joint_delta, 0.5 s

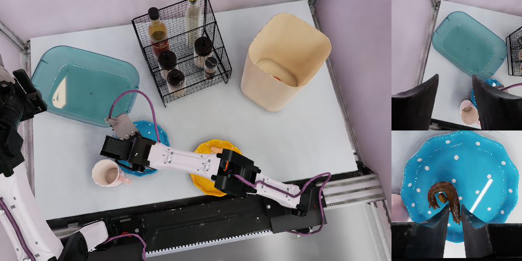R joints 66 142 126 -52 20 38, 256 177 45, 47 19 -87, 39 -92 1, 18. L joints 9 85 112 -64 -1 -1, 352 371 385, 80 15 -58, 18 -98 0, 54. Camera 25 17 1046, 26 -4 -97, -17 -99 -1

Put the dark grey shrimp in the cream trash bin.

R411284409372494470482 L500500500500500500501
